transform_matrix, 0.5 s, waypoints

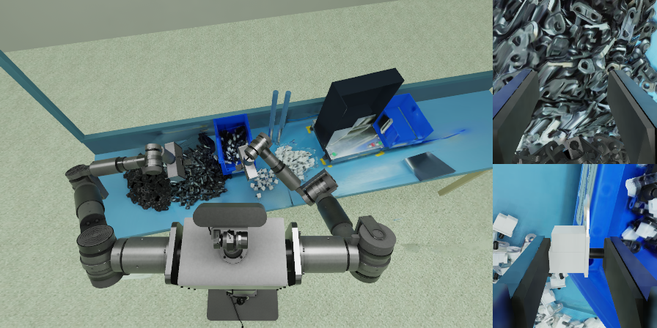R 466 -28 136, 27 7 -96, 91 32 28, 27. L 430 251 206, 20 -17 -96, -97 -18 -17, 35. Camera -121 -38 1332, 45 1 -89, 0 -100 -1
right matrix: -0.329 0.906 0.266 0.466 0.944 0.321 0.075 -0.028 -0.018 0.276 -0.961 0.136; gripper: 0.027
left matrix: 0.148 -0.969 0.198 0.430 -0.968 -0.183 -0.174 0.251 0.205 -0.165 -0.965 0.206; gripper: 0.035

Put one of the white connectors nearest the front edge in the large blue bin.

right matrix: -0.172 0.928 0.330 0.589 0.985 0.161 0.062 0.000 0.004 0.335 -0.942 0.109; gripper: 0.000
left matrix: 0.150 -0.969 0.198 0.431 -0.965 -0.187 -0.182 0.253 0.213 -0.164 -0.963 0.207; gripper: 0.036
